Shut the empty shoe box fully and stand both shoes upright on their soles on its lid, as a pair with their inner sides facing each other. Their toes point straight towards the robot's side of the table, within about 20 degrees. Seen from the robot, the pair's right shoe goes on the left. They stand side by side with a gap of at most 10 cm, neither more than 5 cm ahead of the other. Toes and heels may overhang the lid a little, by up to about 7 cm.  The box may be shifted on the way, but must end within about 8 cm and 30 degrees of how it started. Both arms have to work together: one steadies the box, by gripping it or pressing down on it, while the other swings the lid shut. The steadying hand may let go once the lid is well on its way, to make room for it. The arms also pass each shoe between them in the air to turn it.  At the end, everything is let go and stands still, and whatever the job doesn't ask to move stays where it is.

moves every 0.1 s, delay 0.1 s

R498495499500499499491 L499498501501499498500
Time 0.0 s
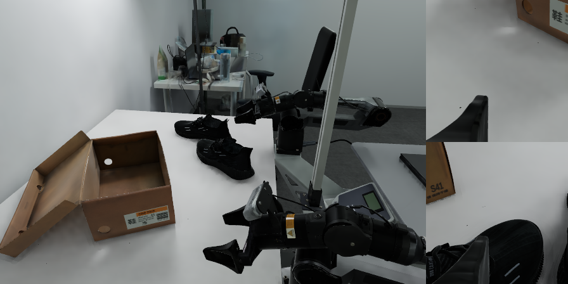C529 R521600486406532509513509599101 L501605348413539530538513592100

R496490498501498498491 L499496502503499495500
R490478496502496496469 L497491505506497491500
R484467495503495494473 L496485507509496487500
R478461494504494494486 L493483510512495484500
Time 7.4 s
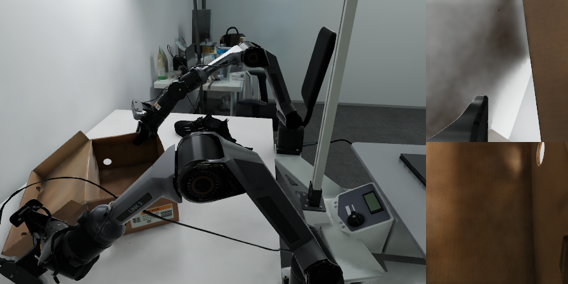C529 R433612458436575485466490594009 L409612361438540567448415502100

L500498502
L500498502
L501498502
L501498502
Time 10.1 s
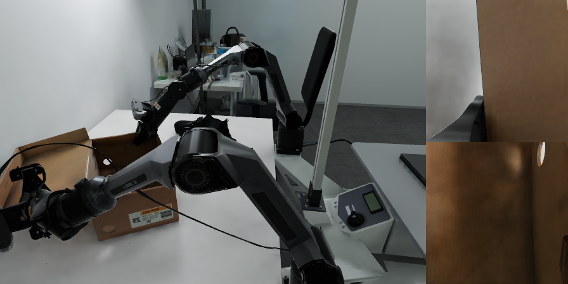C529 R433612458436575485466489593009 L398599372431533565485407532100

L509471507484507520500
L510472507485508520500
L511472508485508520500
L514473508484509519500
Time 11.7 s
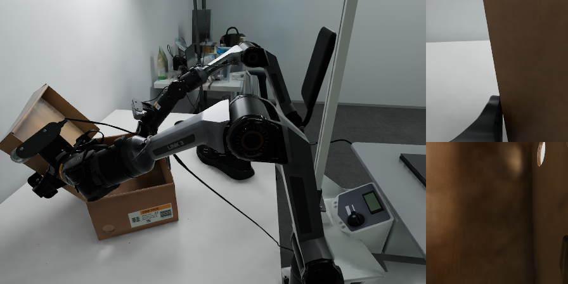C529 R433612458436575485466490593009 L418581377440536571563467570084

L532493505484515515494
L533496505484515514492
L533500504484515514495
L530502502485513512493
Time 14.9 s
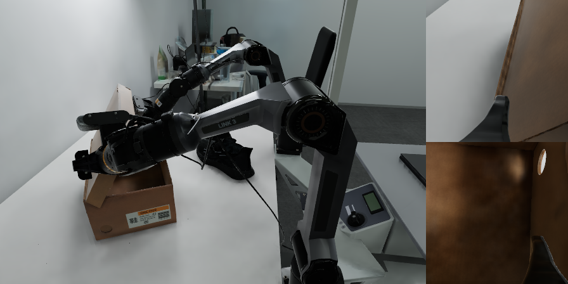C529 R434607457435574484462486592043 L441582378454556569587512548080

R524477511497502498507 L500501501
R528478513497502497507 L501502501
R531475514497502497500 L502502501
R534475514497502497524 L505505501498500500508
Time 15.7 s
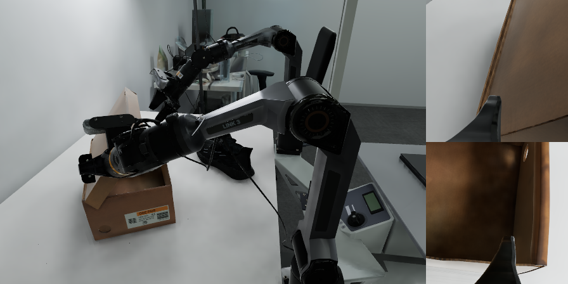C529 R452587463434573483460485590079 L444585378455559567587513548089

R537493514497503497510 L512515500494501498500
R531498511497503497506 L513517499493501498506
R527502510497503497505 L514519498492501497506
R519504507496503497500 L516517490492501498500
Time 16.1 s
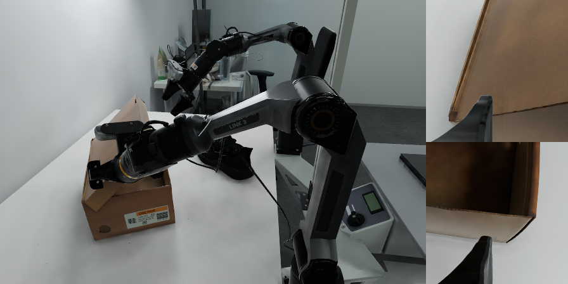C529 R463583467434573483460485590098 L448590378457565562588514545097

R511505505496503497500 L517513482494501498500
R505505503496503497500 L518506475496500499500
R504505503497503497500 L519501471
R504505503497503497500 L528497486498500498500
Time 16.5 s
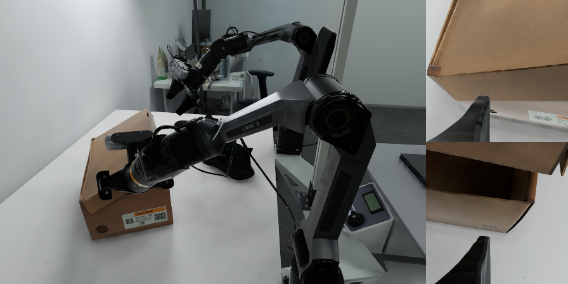C529 R466583468434573483460485590099 L454594372458570558588515545098

R504505503497503497500 L537496503497500496500
R503504502497503498500 L529499508497500496500
R502502501498502499500 L527500515497499495500
L529499520496498495500
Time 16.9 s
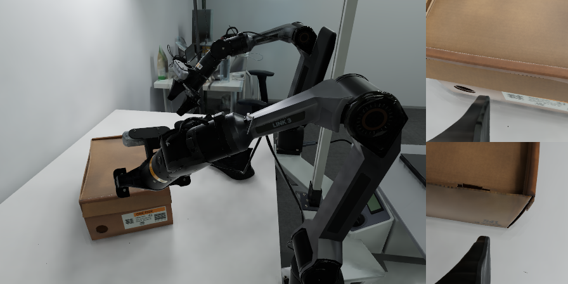C529 R467584468435574483461487591099 L463592372459572556588514546098

L532497524496497495500
L522499515497497496500
L520501516496497497500
L523501521496497497500
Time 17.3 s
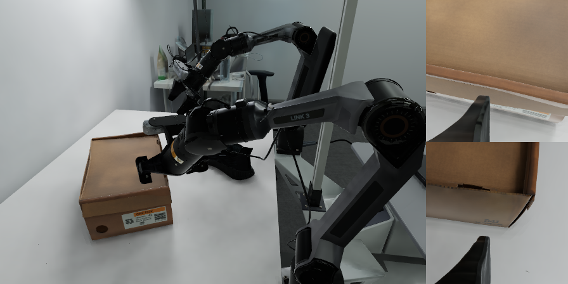C529 R467584469435574483462488592099 L473590380462576553588511547098

L528500526496496496500
L527502528496496496500
L525503530496496497500
L523502532497496499500
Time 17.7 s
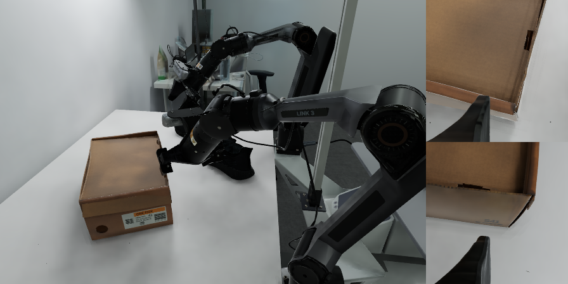C529 R467584469435574483462488592099 L482591390465580548587509548098

L521502534497496499500
L520504535497496498500
L520504535496496498500
L513504522496497499500
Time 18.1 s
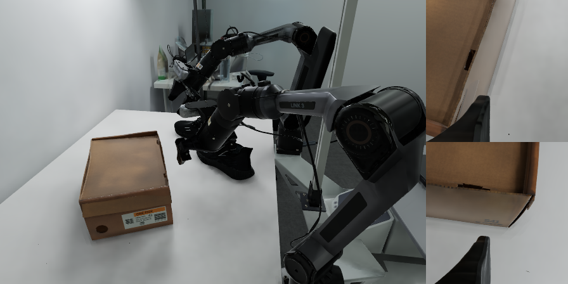C529 R467584469435574483462488592099 L491591402465582545586508551098

L514505521496497499500
L517506525496498498500
L522507532496497498500
L514505522496498499500
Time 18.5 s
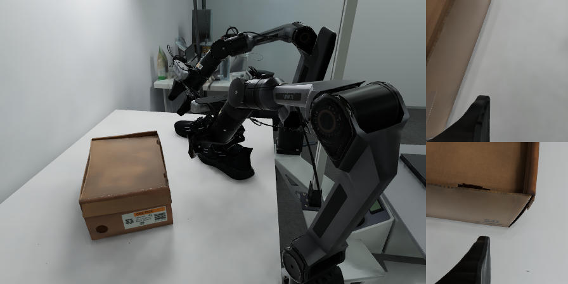C529 R467584469435574483462488592099 L497592411466584542584507553098

L514505522496498499500
L517505526495498499500
L522506532495497498500
L515505521496498499500
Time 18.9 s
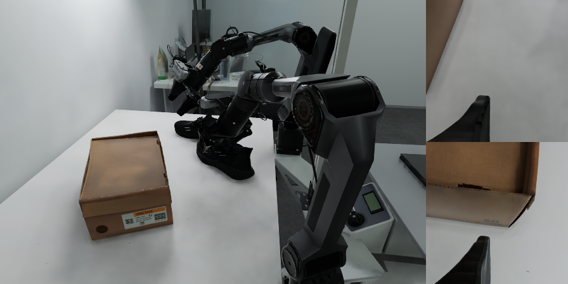C529 R467584469435574483462488592099 L503593420468586539583506555098

L515506521496498499500
L517506525496498499500
L522506532495498499500
L515505522496498500500
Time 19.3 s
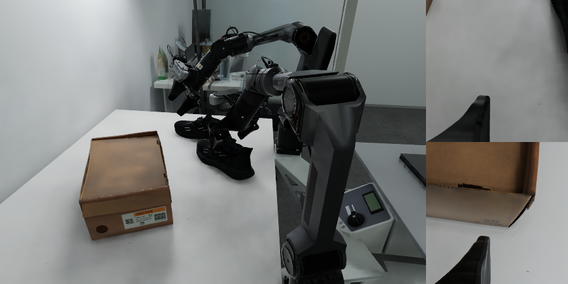C529 R467584469435574483462488592099 L510595429470588536582505557098

L513505519496498500500
L511505517496498500500
L512505518496499500500
L510505516497499500500
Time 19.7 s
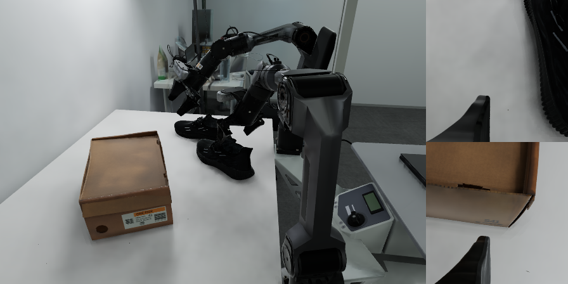C529 R467584469435574483462488592099 L515596437471590533581505558098

L508504513497499500500
L506504509
L505503507
L505504506
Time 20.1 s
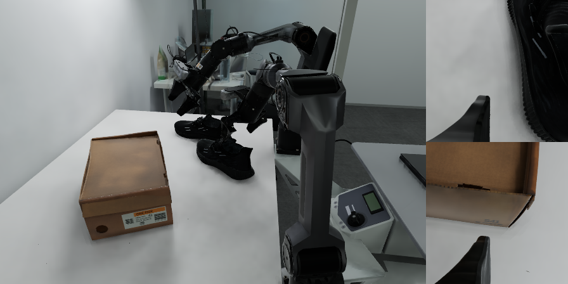C529 R467584469435574483462488592099 L518596441471590532581505559098

L505504507497499500500
L505504507
L505503506
L504504504
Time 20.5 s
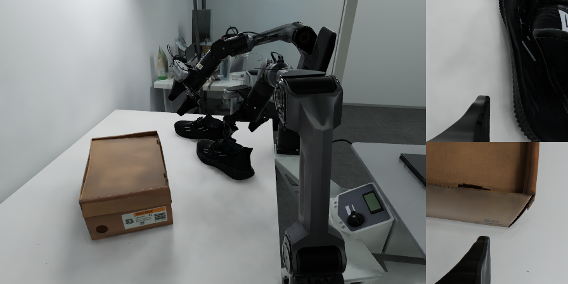C529 R467584469435574483462488592099 L520597444471591531580505560098

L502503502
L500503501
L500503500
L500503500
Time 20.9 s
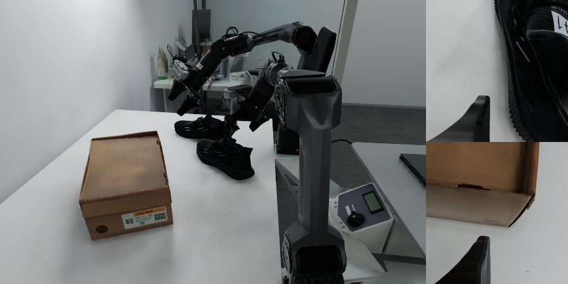C529 R467584469435574483462488592099 L520597445471591530580505560098

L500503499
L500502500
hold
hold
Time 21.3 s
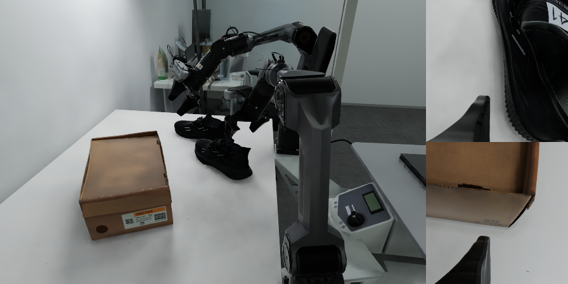C529 R467584469435574483462488592099 L521598445471591529580506560098

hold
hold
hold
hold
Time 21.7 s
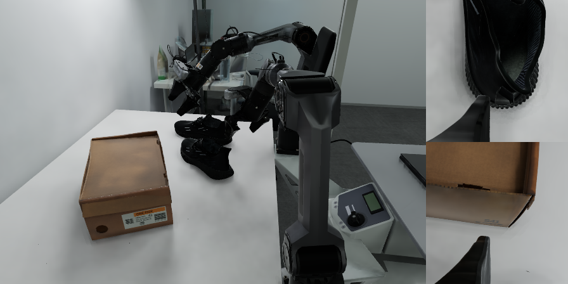C529 R467584469435574483462488592099 L521598445471591529580506560098

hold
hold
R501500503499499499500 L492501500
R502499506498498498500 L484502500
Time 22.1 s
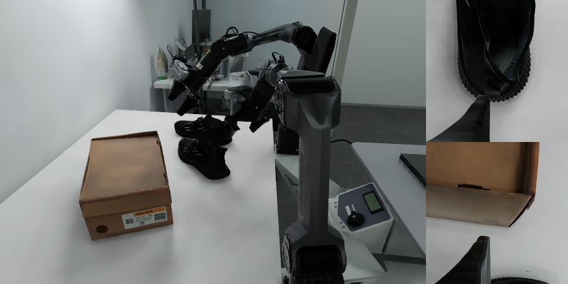C529 R467584469435574483462488592099 L521598445471591529580506560098

R505498512497496496500 L470505501500501500500
R507497515496494495500 L460508503
R506496513497493496500 L465509504501502499500
R506496513496492496500 L469516507500502498500
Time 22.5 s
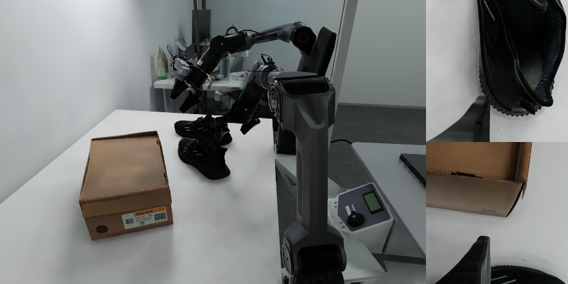C529 R469583473439576478459493591099 L511599444471592527580508559098

R506498515495492495500 L470522509500502497500
R505499512496493496500 L477520508500501497500
R504500508497494496500 L483525509
R503500506497495497500 L486529510500500498500
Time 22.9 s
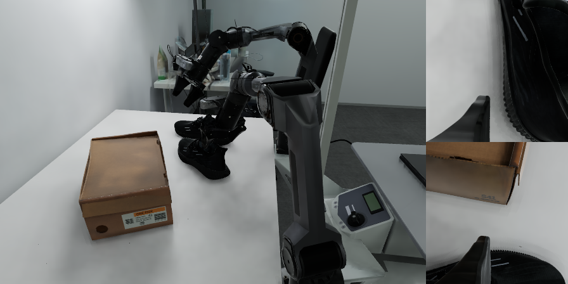C529 R471582479443577471453498588099 L502606445473593525581508558098

R501500504498496497500 L491524509
R500500502498497498500 L493525508500500498500
L494522508
L495521508501500498500
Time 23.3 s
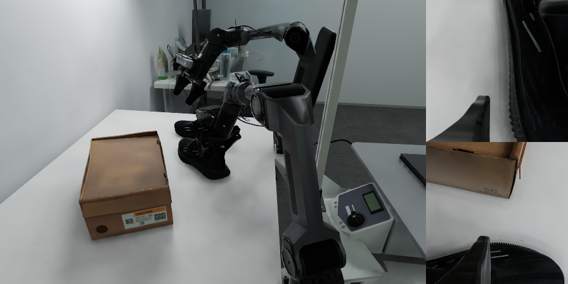C529 R472581480446578469451501587099 L500615447474594523581508557098

R498501499 L496515506
R498501499 L496513504
L496511504
L497511504
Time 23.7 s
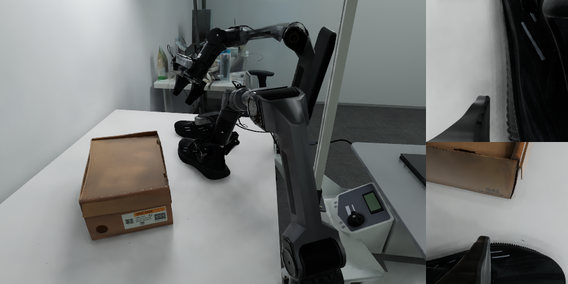C529 R471581480446578468450502587099 L499621448475594523582508557098

L497512502
L497512501
L497509500
L497509499
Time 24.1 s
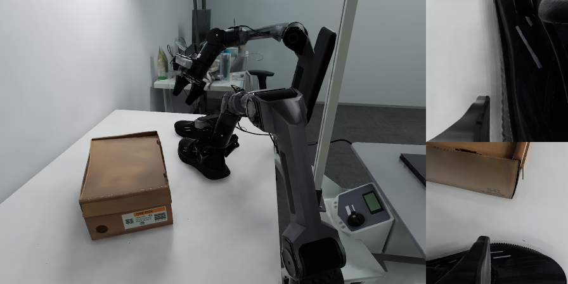C529 R471581480447578467450502586099 L499624449475594524582507556098

L497509499
L497509499
L498508498
L498508497
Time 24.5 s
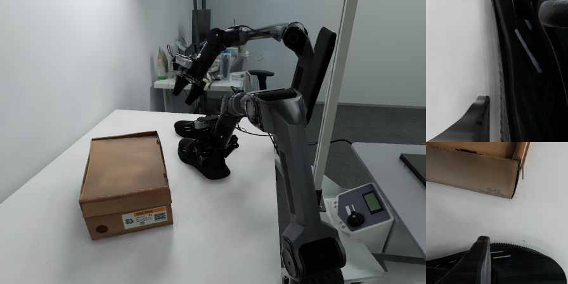C529 R471581480447578467450502586099 L499624450475594525582507557098

L498508497
L498508497
L498508497
L499508497
L499508497
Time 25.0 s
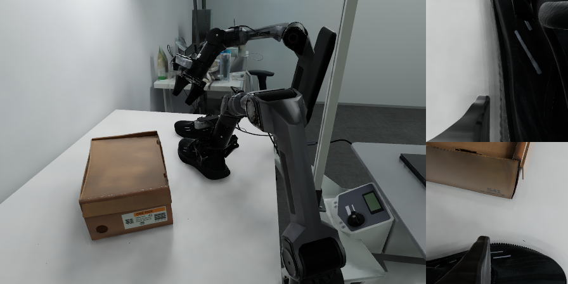C529 R471581480447578467450502586099 L499624450475594525582507557098

L499508497
L499508497499499498460
L499508497499499498460
L499508497499499499471
L499508497499499499484
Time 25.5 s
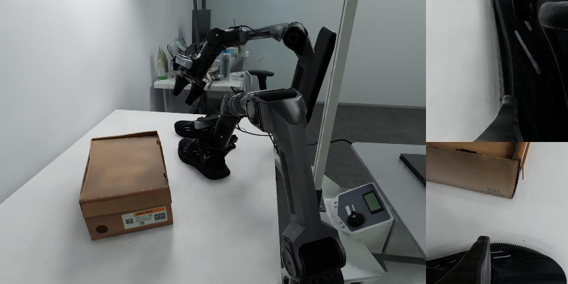C529 R471581480447578467450502586099 L499624450475593525582507557071

L499508497499499499484
L500508497499499498484
L500507497
L500506497
L500499496500499499490
L501491496
R501500499 L499482491501501501490
R502500497501499501500 L496472486502502502490
R506498489502495502500 L486469478503506504490
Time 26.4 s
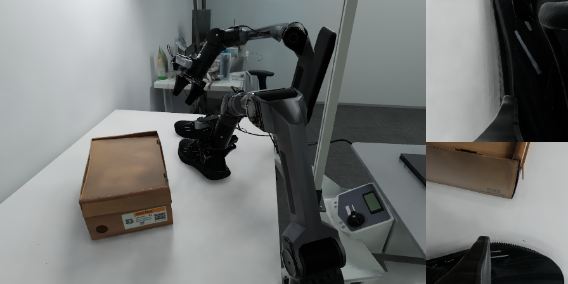C529 R471581480447578467450502586099 L499624448475594524582507556071

R510497481502491503500 L478468474505509505490
R511496480502490504500 L476472480506509505490
R514495474503488504500 L476475480508510506490
R517494469503486505500 L477477477508512506490
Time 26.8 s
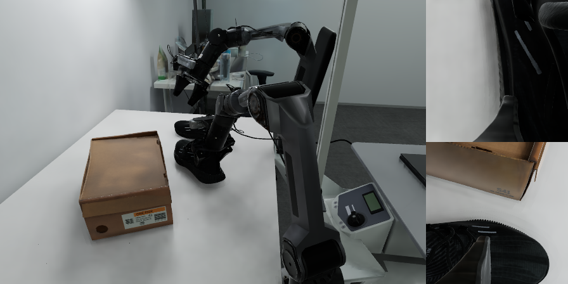C529 R473581476447577465443499582099 L494619437475594524586511549071

R519494466503484505500 L478477475508513507490
R520494465503483505500 L481477473508514507490
R520494464504483505500 L483478471509514508490
R520494465504484505500 L485478472509513508490
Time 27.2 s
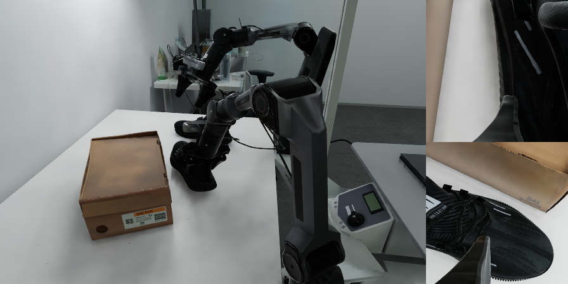C529 R478579466449576459430493571099 L488618425475592529592514536071

R521494465503484505500 L490478471509514508490
R521494466504483505500 L495478470509514509490
R521495467504484504500 L497478470508513509490
R521495466504484505500 L502476471508513509490
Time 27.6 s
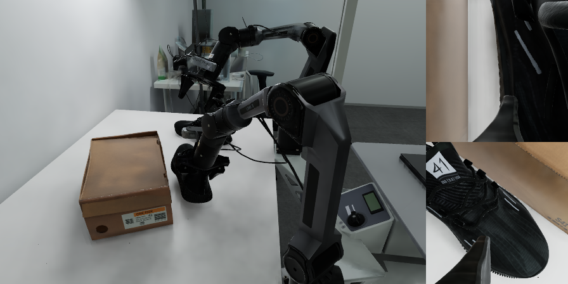C529 R484576456453574452419486558099 L487616411476590535596518521071

R522496466504483505500 L506474471509513509490
R521496469504484505500 L508474474509512509490
R521496468505483505500 L509467479508512510490
R522496467505483505500 L510459483508512510490
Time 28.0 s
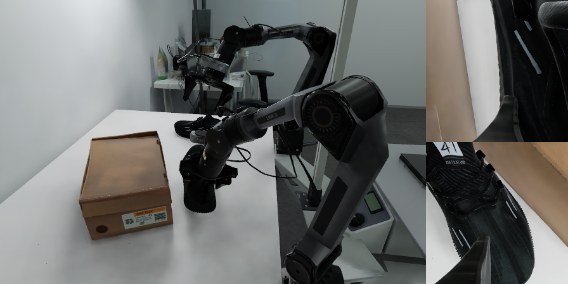C529 R490574444458573446411480541099 L492612400478588542597522505071

R520496471505485505500 L508460487507510509490
R517494475504487506500 L505461494506508507490
R513493479504488506500 L501464500505506505490
R510493482503490506500 L499465504505504504490
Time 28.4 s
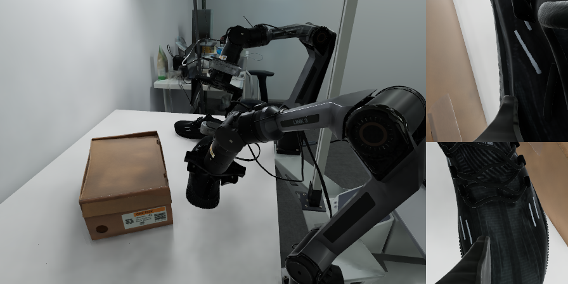C529 R497574435466574442406476525099 L495603395477585548595529493071

R508493485503492506500 L496465506505503504490
R507494488502494505500 L496468506505502504490
R504494492502496504500 L496473505505501504490
R502494494501497504500 L495476505505500504490
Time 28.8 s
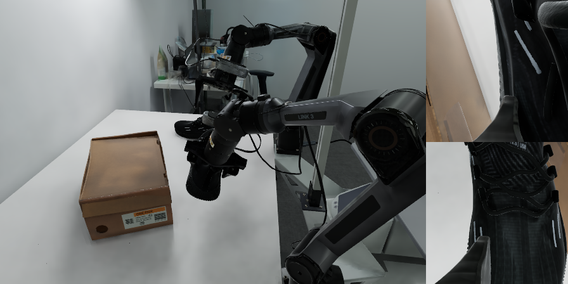C529 R500573430469575441405473515099 L496597395479585549595530489071

R502494494501497504500 L494476506505500504490
R503495494501497504500 L493476506505500504490
R503495493501497504500 L493476506505500504490
R502495493501497504500 L493476506505500504490
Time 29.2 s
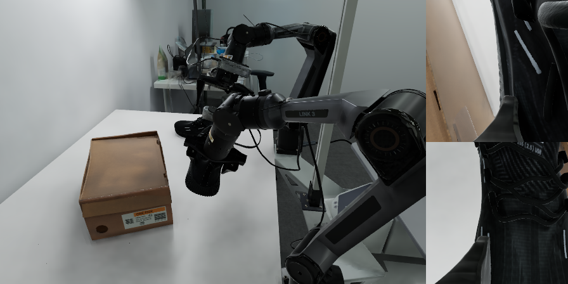C529 R501573428470575440405471512099 L495594396479584550594531487071

R501495495501498504500 L494479506505500503490
R499496498501499503500 L495482505505500503490
R499497499 L495484504505499503490
R499497500 L496485505505499502490
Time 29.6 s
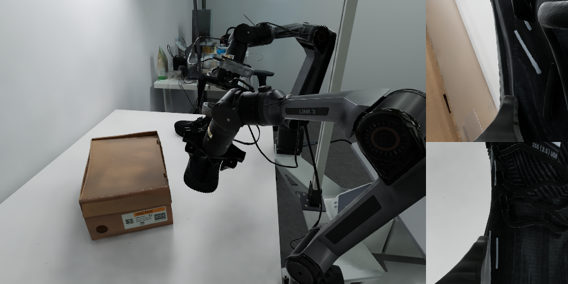C529 R502572426471574440405470509099 L495592396479584550594532486071

R499498500 L496485505505498502490
R499498500 L496485505505498502490
R499497500 L496487504505498502490
R499498500 L497491503504498501490
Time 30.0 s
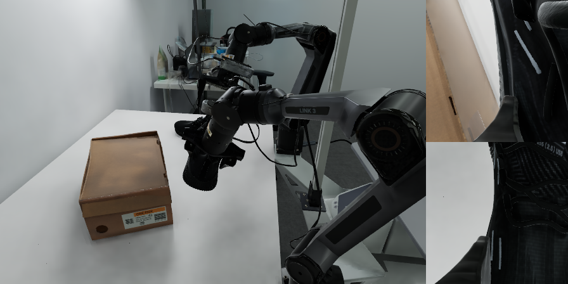C529 R502572426470575440405469509099 L494590397478583551593533486071

R499498500 L498494502
L498497502
L498498501
hold
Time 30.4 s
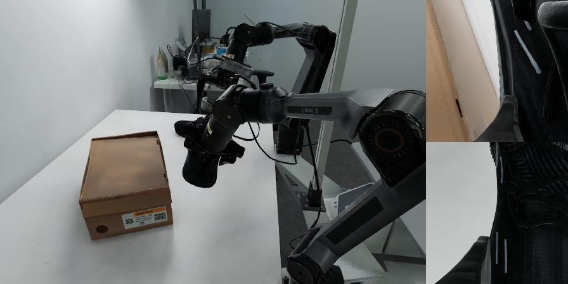C529 R502572426470574441406468509099 L494589397477582553593534488071

hold
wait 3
R499504496
R498507493
R495516486499502500500
